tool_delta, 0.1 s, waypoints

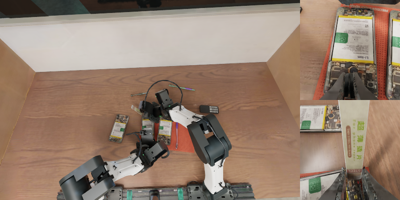R -47 828 355, -69 71 14, 19 -1 98, 18. L -35 845 221, -3 71 70, 100 0 5, 0. Camera 873, -2 88 48, 100 2 0

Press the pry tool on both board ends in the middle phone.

R487496509501498501482 L492496506502498504500
